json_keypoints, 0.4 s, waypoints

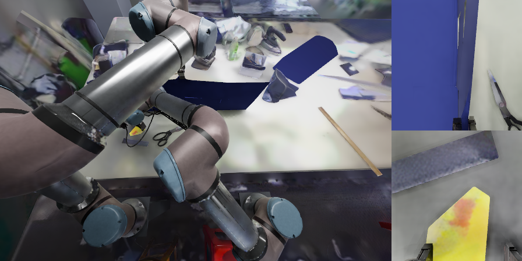R 482 346 6, 0 0 -100, 49 87 0, 77. L 588 48 310, 0 0 -100, -100 1 0, 9. Camera 77 13 769, 44 -4 -90, -4 -100 2
{"right": {"points": [482.8, 345.4, 125.8, 458.6, 303.4, 5.9, 505.9, 387.7, 5.7]}, "left": {"points": [587.9, 47.3, 429.5, 573.9, 47.7, 309.4, 602.9, 47.3, 309.6]}}

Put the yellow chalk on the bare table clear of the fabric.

{"right": {"points": [468.0, 336.6, 136.8, 441.1, 295.8, 16.9, 493.6, 377.6, 16.6]}, "left": {"points": [588.5, 46.3, 430.3, 578.2, 47.0, 310.3, 598.2, 46.8, 310.3]}}
